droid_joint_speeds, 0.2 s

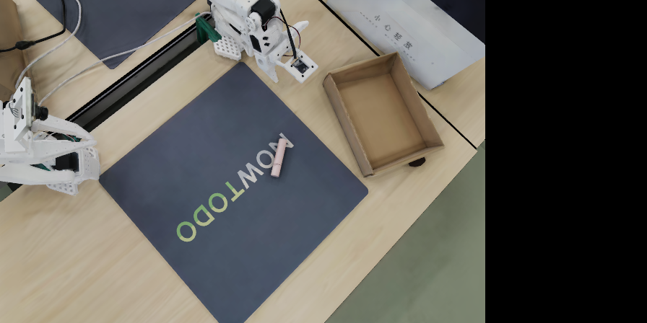R joints -2 -97 88 73 94, 113 13 35, 42 4 -91, 6 -100 -2, 114. Camera 267 -285 617, -11 17 -98, 67 74 6

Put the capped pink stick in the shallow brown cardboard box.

[0.18, 0.71, -0.26, -0.39, -0.14, 0.00]
